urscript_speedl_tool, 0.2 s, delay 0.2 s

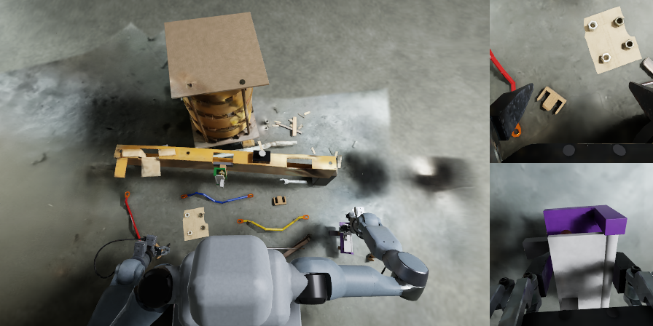R 574 1469 157, 0 100 -3, 100 0 -6, 54. L -402 1312 89, 6 90 43, 99 0 -13, 101. Camera 1546, 1 93 36, 100 -1 0

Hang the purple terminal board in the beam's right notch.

speedl(in_tool([0.000, 0.002, -0.004, 0.00, 0.00, 0.00]), a=5) # right
rq_move(155) # right
speedl(in_tool([0.000, 0.000, 0.000, 0.00, 0.00, 0.00]), a=5) # left
rq_move(0) # left
